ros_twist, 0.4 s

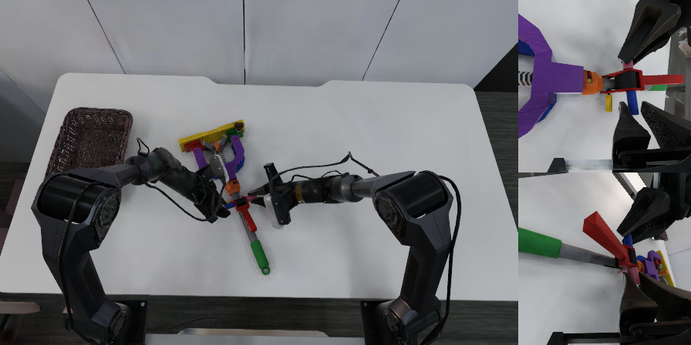R 297 1 65, 13 81 -58, 75 30 59, 16. L 265 84 67, -18 -59 -79, -84 -32 44, 29. Camera -9 15 903, 41 -3 -91, -1 -100 3

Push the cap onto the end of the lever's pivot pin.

right_twist: {linear: {x: 0.000, y: 0.000, z: 0.000}, angular: {x: 0.00, y: 0.00, z: -0.01}}
right_gripper: {position: 0.031}
left_twist: {linear: {x: 0.001, y: 0.000, z: 0.000}, angular: {x: 0.00, y: 0.00, z: 0.00}}
left_gripper: {position: 0.029}
